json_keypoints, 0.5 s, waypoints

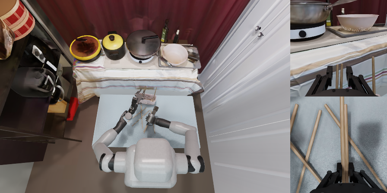R 359 -20 49, 19 -4 -98, -43 -90 -5, 12. L 564 62 295, 91 -41 8, -41 -91 -5, 25. Camera 55 46 1390, 38 -1 -92, 2 -100 2
{"right": {"points": [336.5, -15.1, 166.4, 366.0, -5.4, 49.4, 352.5, -34.0, 47.9]}, "left": {"points": [455.3, 112.0, 285.7, 554.8, 41.7, 293.8, 573.4, 82.8, 296.2]}}

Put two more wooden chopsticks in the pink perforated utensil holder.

{"right": {"points": [301.2, -38.7, 223.4, 372.2, -7.5, 131.3, 370.2, -26.6, 125.5]}, "left": {"points": [338.6, 147.6, 306.8, 439.1, 83.1, 284.4, 454.6, 118.0, 286.2]}}
